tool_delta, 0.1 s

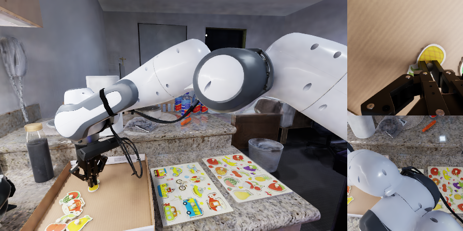R -303 393 545, 0 100 0, -58 0 -82, 12. Camera 413, 0 25 97, 100 0 0

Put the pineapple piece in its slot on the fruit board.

R500500483500500500488
